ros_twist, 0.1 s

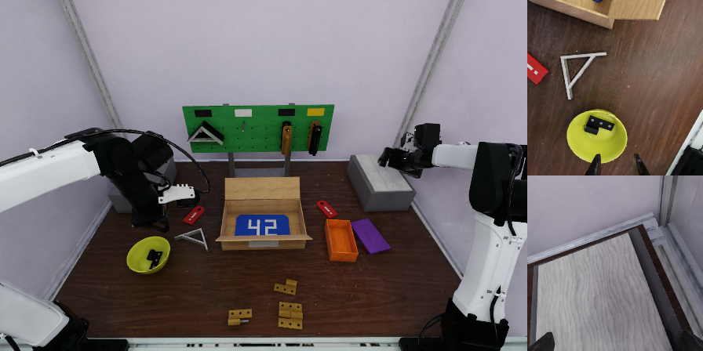R 555 -471 127, 74 2 -67, -21 -94 -26, 94. L 229 243 189, 8 -17 -98, -95 -32 -2, 24. Camera -162 2 664, 77 0 -63, 0 -100 0

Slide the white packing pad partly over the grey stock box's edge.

right_twist: {linear: {x: 0.002, y: 0.003, z: -0.008}, angular: {x: 0.00, y: 0.00, z: 0.00}}
right_gripper: {position: 0.094}
left_twist: {linear: {x: 0.000, y: 0.000, z: 0.000}, angular: {x: 0.00, y: 0.00, z: 0.00}}
left_gripper: {position: 0.024}
